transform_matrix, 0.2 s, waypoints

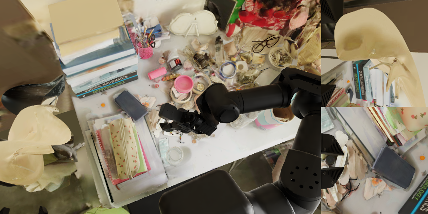R 353 -63 30, 34 36 -87, 73 -68 0, 24. L 260 452 217, 89 -36 -28, -36 -93 4, 108. Camera 168 38 991, 25 -11 -96, -41 -91 0
right matrix: 0.592 0.732 0.338 0.353 0.635 -0.682 0.363 -0.063 0.496 0.000 -0.868 0.030; gripper: 0.024
left matrix: 0.273 -0.363 0.891 0.260 -0.060 -0.931 -0.361 0.452 0.960 0.045 -0.276 0.217; gripper: 0.108

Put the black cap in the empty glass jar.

right matrix: 0.593 0.730 0.339 0.352 0.634 -0.683 0.363 -0.063 0.497 -0.001 -0.868 0.024
